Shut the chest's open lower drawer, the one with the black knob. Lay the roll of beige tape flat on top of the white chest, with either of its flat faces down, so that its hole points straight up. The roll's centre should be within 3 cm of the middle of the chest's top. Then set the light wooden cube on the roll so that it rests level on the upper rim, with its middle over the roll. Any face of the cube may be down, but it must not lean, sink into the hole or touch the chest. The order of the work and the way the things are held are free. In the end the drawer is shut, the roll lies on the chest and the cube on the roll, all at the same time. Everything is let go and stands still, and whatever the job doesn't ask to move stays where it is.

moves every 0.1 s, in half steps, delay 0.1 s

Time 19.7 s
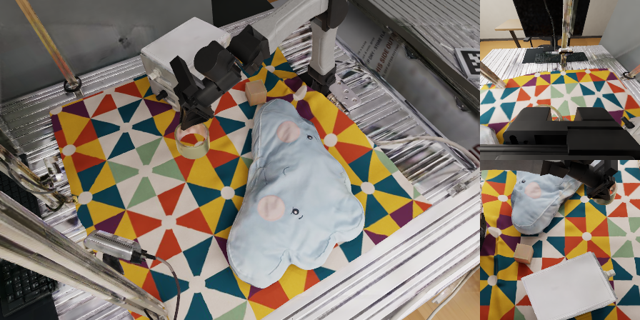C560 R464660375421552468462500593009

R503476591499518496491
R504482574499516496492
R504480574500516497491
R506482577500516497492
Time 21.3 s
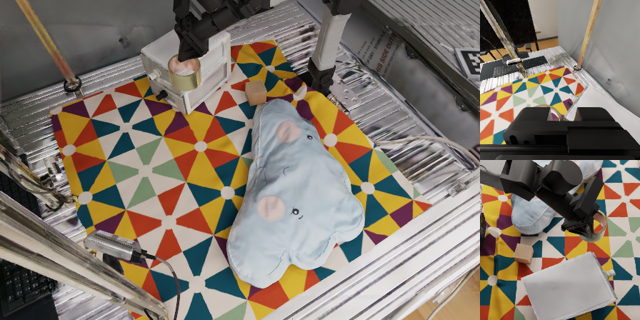C560 R461646423415552497497501600009

R508502578499508496492
R507502562500506497491
R508504564500506497492
R507506565500506497491
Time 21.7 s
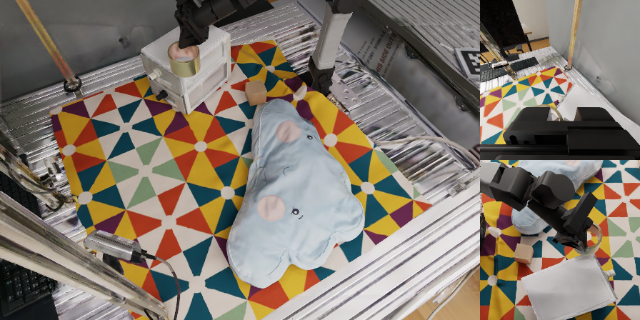C560 R461646435415552504504500600009

R505508575497508497492
R504508562497508497492
R504506562499508499492
R504506562499506499492
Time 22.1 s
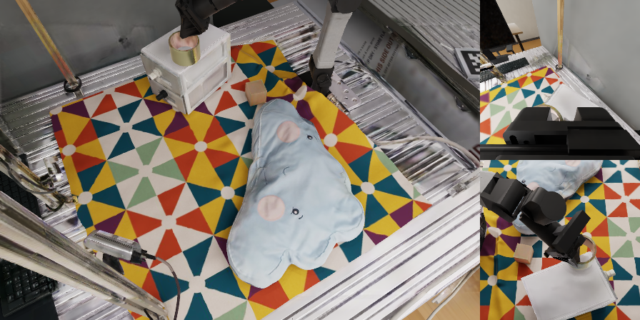C560 R461647446416553510512500599009

R502508569499508499492
R503506561497506500492
R501510551
R499514537499498501492
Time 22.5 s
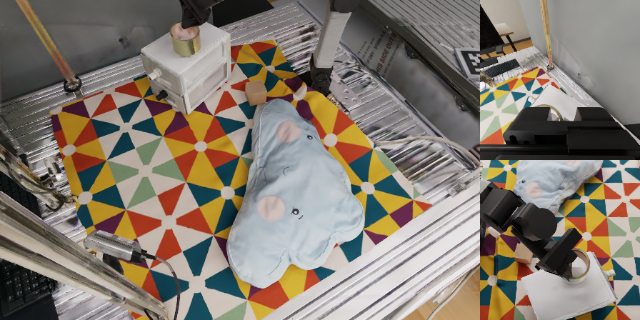C560 R461648457417554515518500598009

R495514532
R492510529
R491504525498496504492
R490504518498496504492
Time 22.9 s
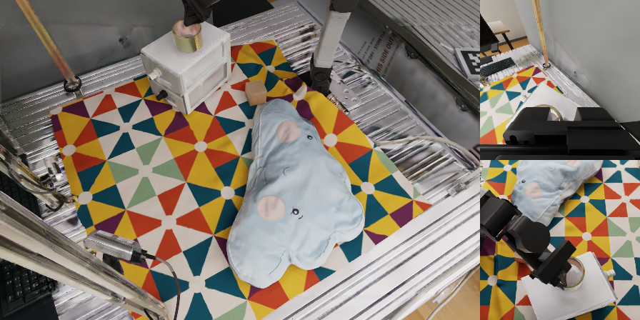C560 R462650462418554516519500598009

R491506517498496504492
R490508515497494503492
R491512517
R491512517
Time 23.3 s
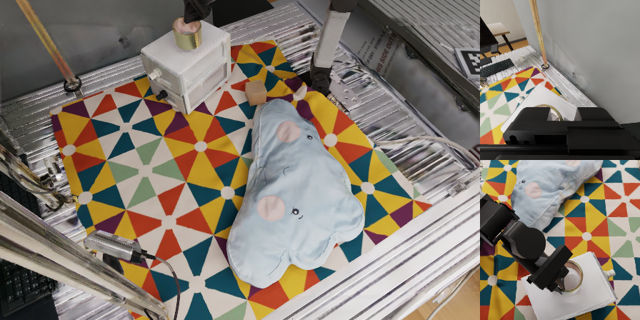C560 R462649465417554515519501598009

R490512510
R490512504
R490514501
R490514501
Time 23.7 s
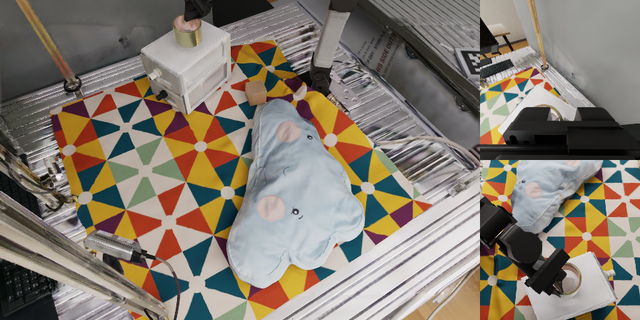C560 R462649466417553515518501598009

R490514501
R491514503
R493514501
R496510501
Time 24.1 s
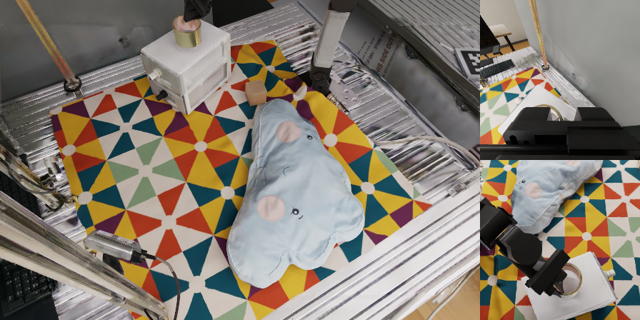C560 R461651467416553513517502599009

R497506500
hold
hold
hold
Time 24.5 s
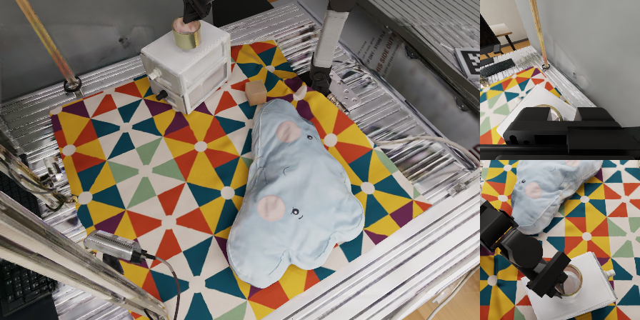C560 R460651467416553513516502599009

hold
hold
R500508500
R500516500
R500518500
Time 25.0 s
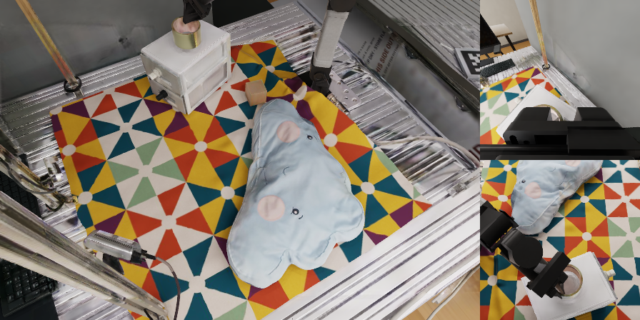C560 R460652467416553513516502599009

R500516500
R500504500
hold
R504504499501502499521
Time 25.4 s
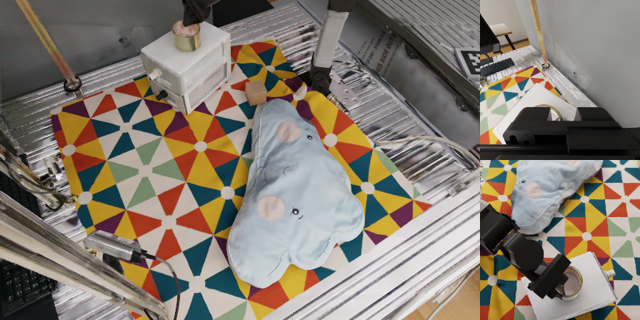C560 R460654467416553513516502599009

R506504500501502499521
R506504500501502499520
R506502497
R504496499
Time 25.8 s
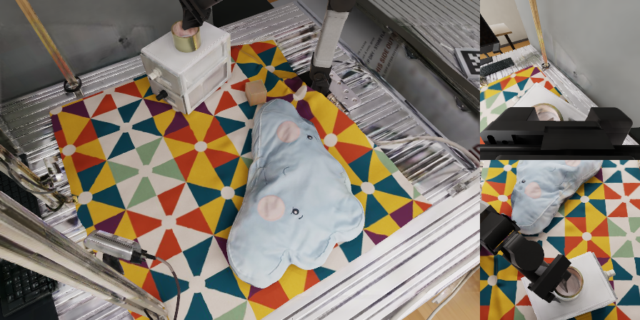C560 R460655467416553512516502599031

R503494500
R504494502
R511470500
R520448498
R547428486500496497500
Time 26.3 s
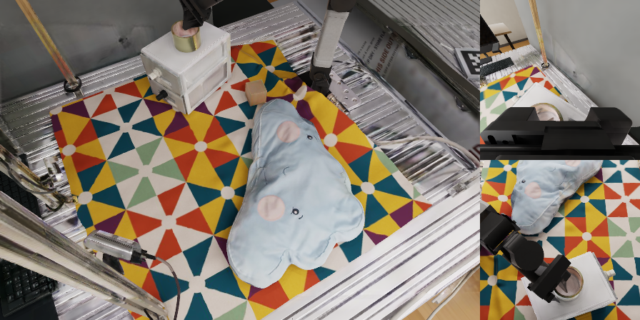C560 R461653467417554513517502599030

R570412475500492497500
R587440464502486496510
R593480456500480492510
R589520452499476487506
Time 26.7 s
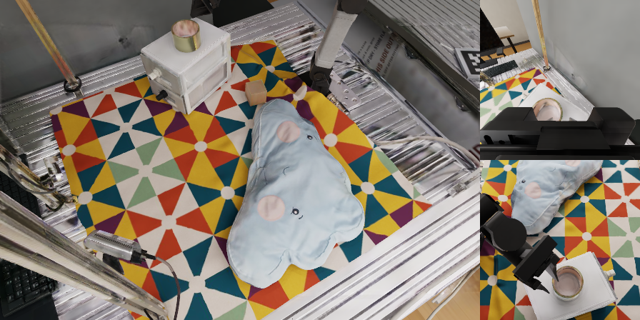C560 R473640464414550511513500599042

R586554449496474479506
R582562447498474477506
R578552448496474482505
R578546448498474486507
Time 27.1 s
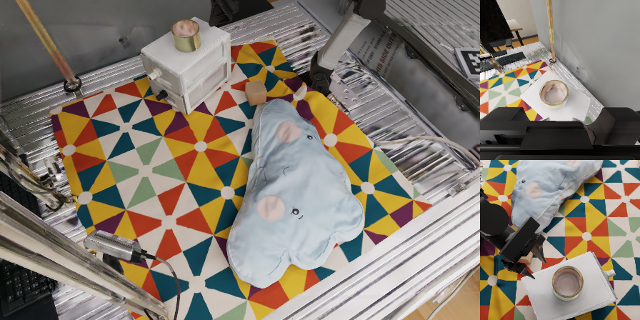C560 R484647459417556504505500600048

R579544450499472487507
R576548450499472487505
R575554451498472486508
R574558453498472486507
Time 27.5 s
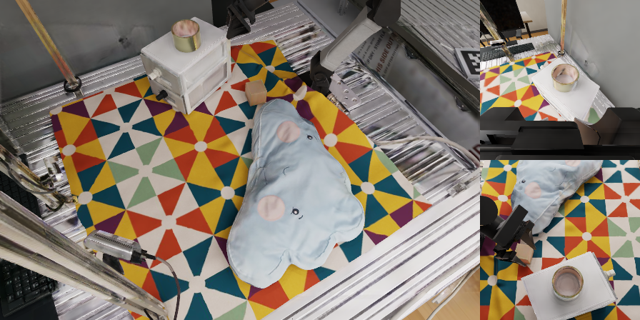C560 R496653453419558496494499600058

R571560455498474486500
R571562455498474486507
R572562457498472486507
R571562458498474486505
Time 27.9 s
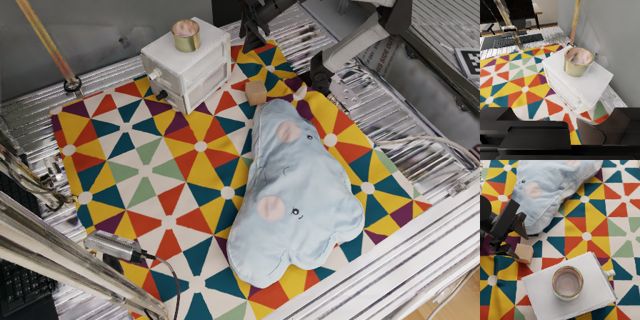C560 R507661448422562488484499599070

R560570462498476486500
R552576465496478487500
R545578472497480489500
R530554477497484491500
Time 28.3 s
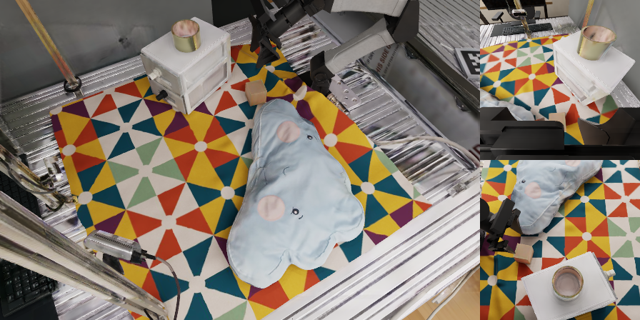C560 R516673444427566481476501597070

R513540482497488497500
R502532484497490500500
R499538487497492500500
R497532489497494500500
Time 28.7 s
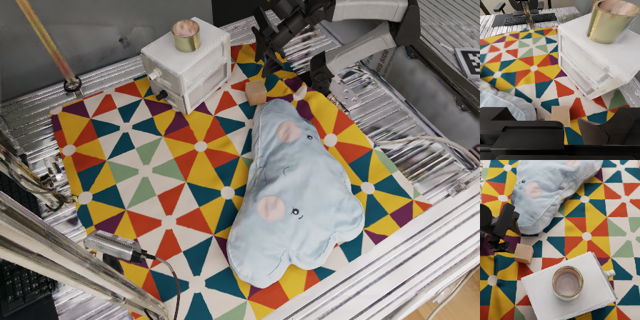C560 R519680443430568480473502596070

R493522490497494503500
R490512490497494506500
R492512488497494506500
R493512490498494504500
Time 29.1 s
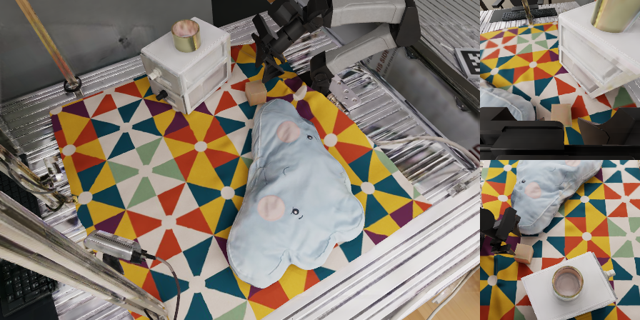C560 R519684443429568479473501596070

R495514489497494503500
R493512490497494503500
R495506491
R495500491497496503500
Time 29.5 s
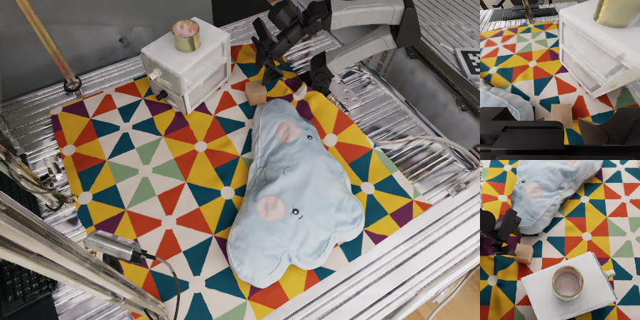C560 R519687443429568479473501596070

R495498491
R496498490
R497500491
R499500490
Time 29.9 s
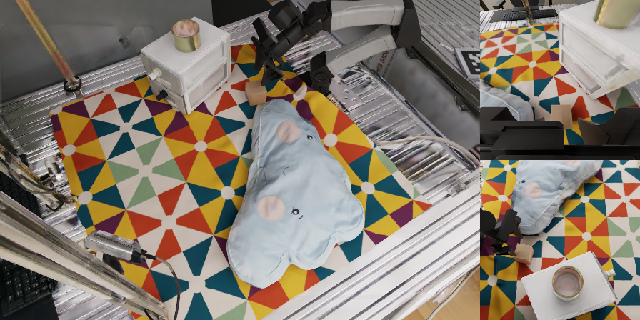C560 R518686443428567479472501596070

R499500493
R499502493
R499502496
hold
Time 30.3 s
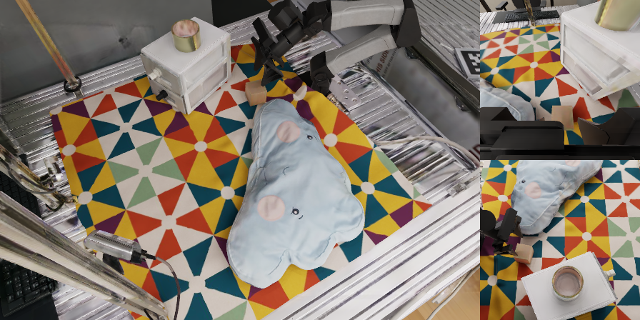C560 R518686442429566477471502596070

hold
hold
hold
R489514500
R477530499
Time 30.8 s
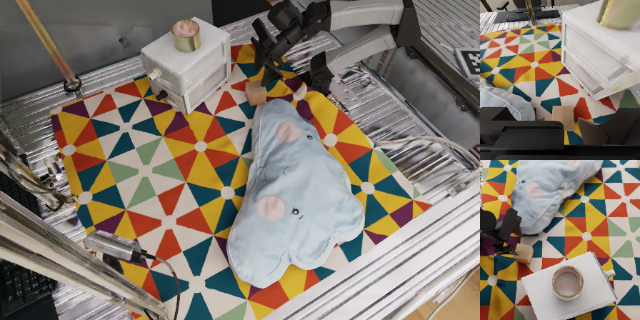C560 R518686442428566477471502596070

R477538499
R480540502
R484528504
R482516504501502510500
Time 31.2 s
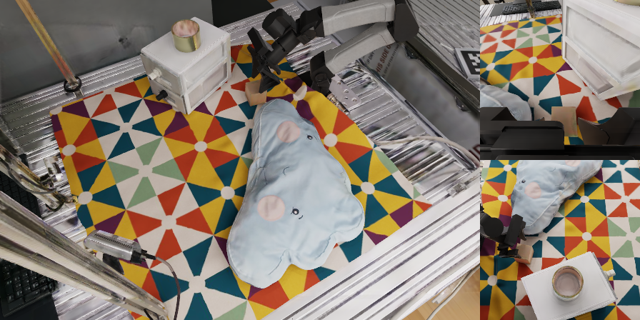C560 R516695441431569476470503595070

R483520505501502510500
R486526505501502507500
R489524505501502507500
R490518504
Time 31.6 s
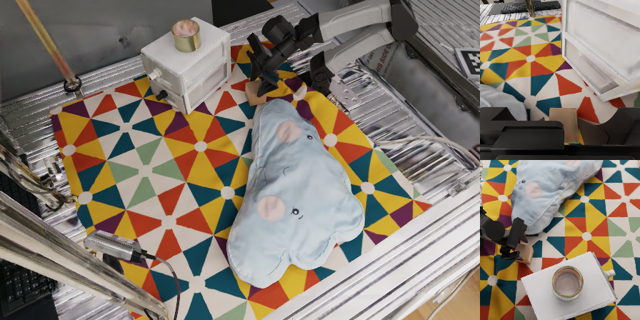C560 R516700441430568476470503595070

R490510504500500506500
R493510504
R496512504
R500514503
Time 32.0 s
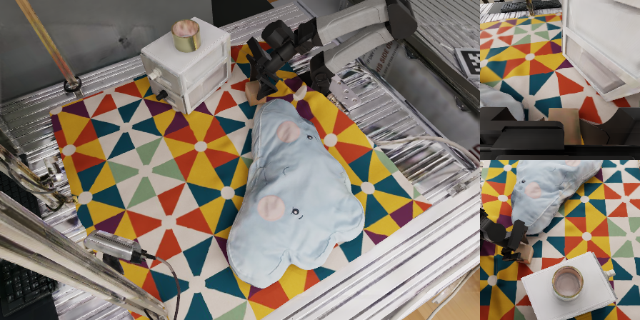C560 R515703441429566475469503595070

R500514503503502500500
R498510504
R497506506
R498504507
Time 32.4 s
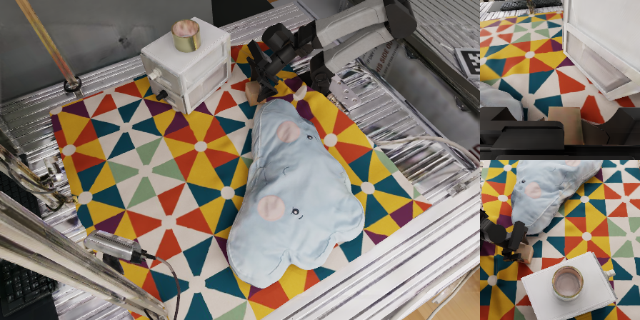C560 R515705441430566475469503595070

R498502507
R498500507
R498500507
R498500507
R498500507
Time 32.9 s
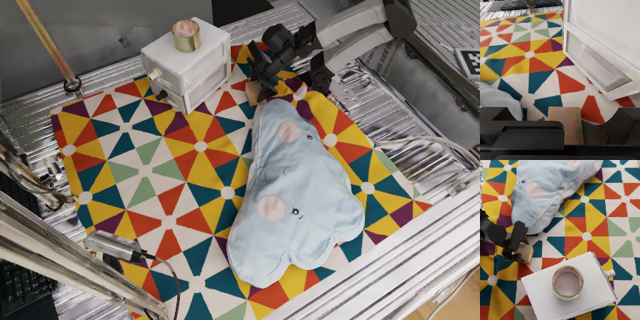C560 R515705441429566475469503595070

R498500507
R498500504
hold
hold
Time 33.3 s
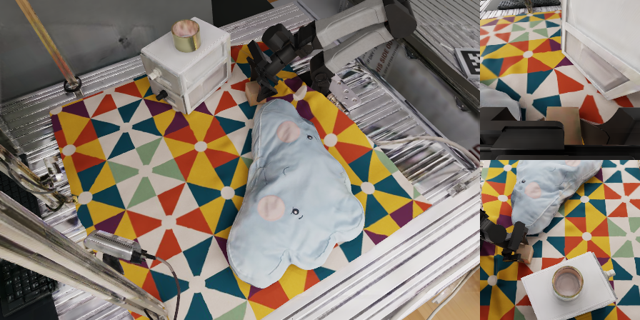C560 R515705441429567477470502595070

hold
hold
R500500500500500500460
R500500500500500500460
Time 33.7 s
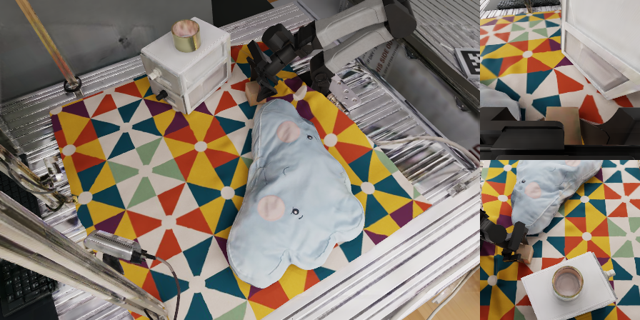C560 R515705442429567477470502596058

R500500500499500499460
R500500500497498500460
R501500499499498499460
R502500496499498499460
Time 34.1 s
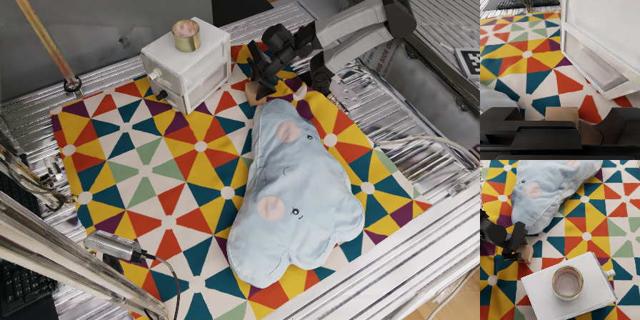C560 R515705442429567477471502596056

R497474497499500499490
R494450500499504499490
R484410504500508500490
R471376508498514504490
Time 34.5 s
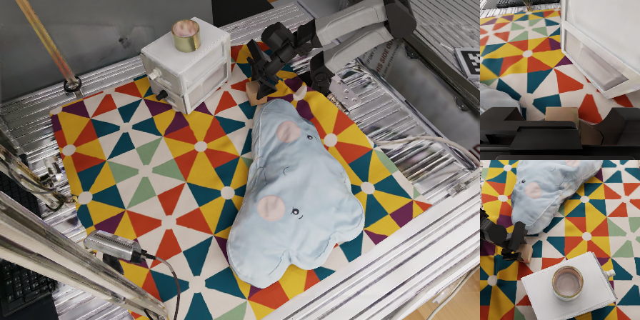C560 R514699442430568478472503596056

R466358513500516506490
R468360513500518503490
R477372513500520497490
R481382515500520492490
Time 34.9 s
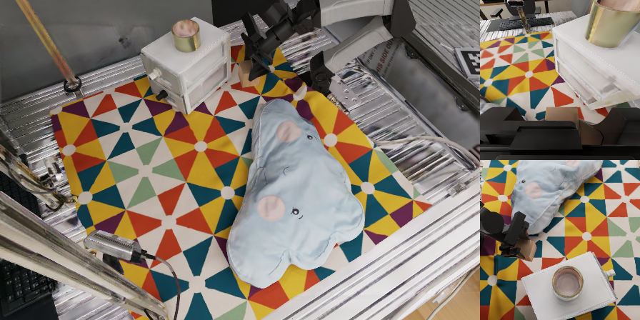C560 R507678443425564482478502598056

R484384515500520492490
R483380516502520493490
R483378516502520496490
R481378518502520496490
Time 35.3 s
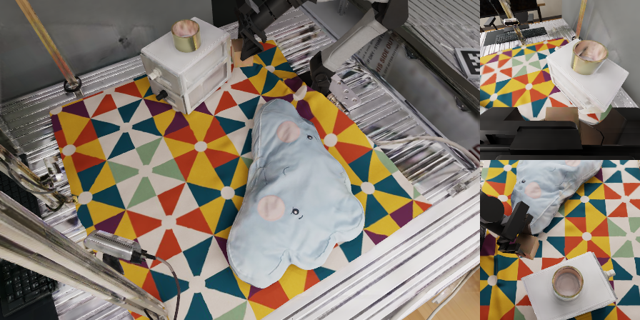C560 R501658445425565488486502599056

R470386523500522494490
R457396527500522494490
R447426531500522494490
R445452532500520494490
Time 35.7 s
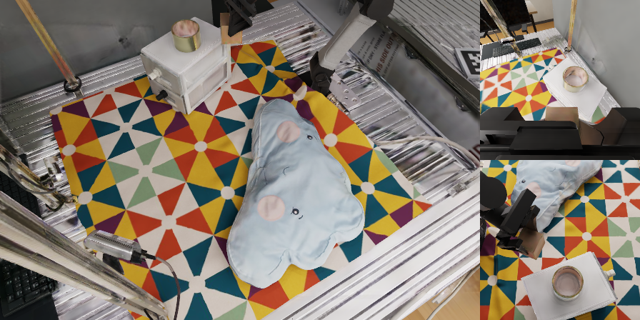C560 R491640447424565494494502600056

R450472534502520496490
R469480529502516496490
R472482526501514501490
R474480525501512504490
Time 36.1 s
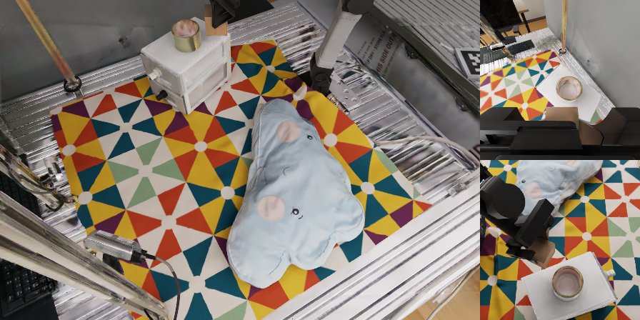C560 R484639451427568498500503600056

R470480523501512504490
R468482522501510504490
R474480519503508506490
R478480518503508506490
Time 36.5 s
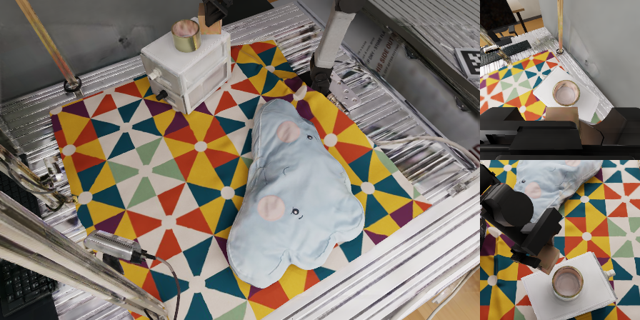C560 R479640453428569500503503600056

R480476516503508509490
R480476516503508509490
R478476518503508509490
R478476518503508509490
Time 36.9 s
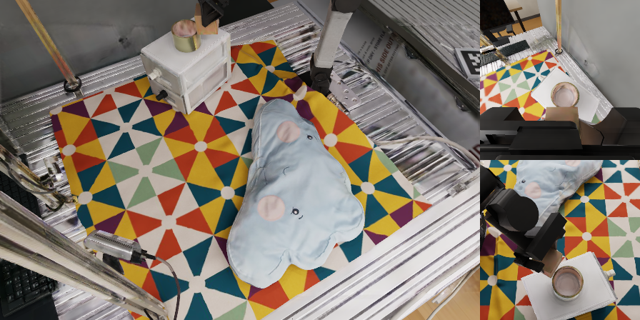C560 R477640453428570501504502600056

R483474516503508509490
R488474514503506509490
R493472513501506510490
R493474513503506509490
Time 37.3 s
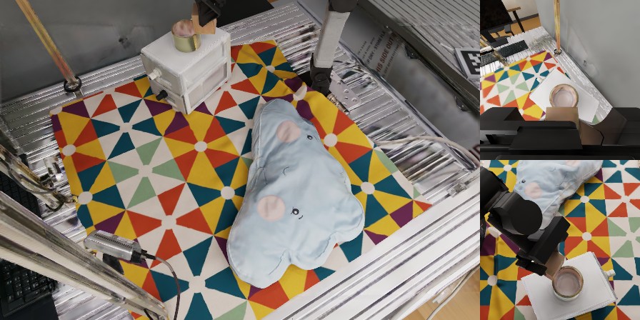C560 R475640454428570502505502600056

R494474511503506509490
R493474510503504509490
R494478508501504507490
R496486507500504506490
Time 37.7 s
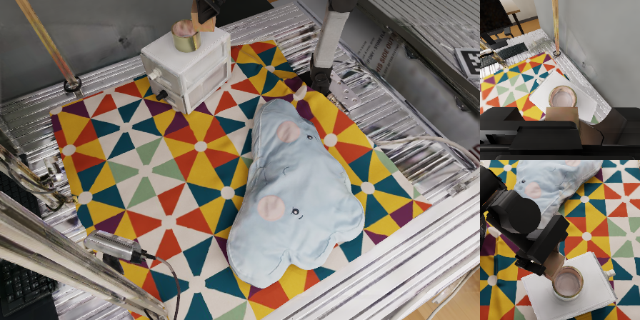C560 R475638455427568503506502600056

R498494504
hold
hold
hold
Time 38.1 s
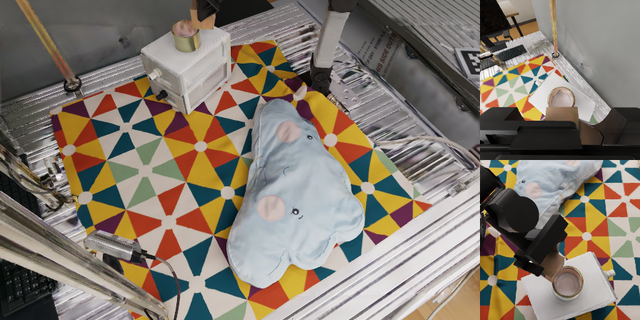C560 R475637456426567504508502600056

R473500501
R455504502
R448506503
R450510503
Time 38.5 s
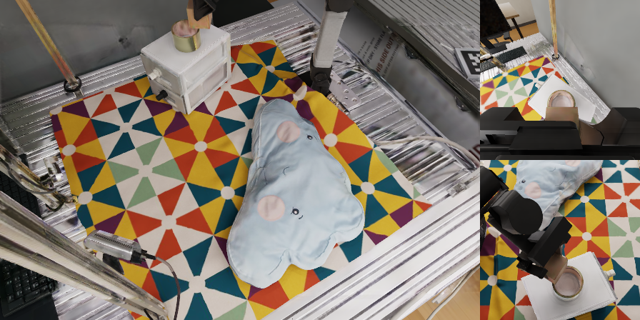C560 R470637456426567504508502600056

R462510500
R466504499
R469502499
R472502499
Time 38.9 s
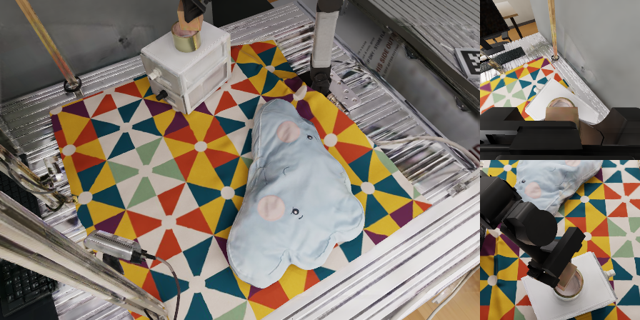C560 R464639457426567504508502600056

R482502498
R486508497
R489512497
R486516497
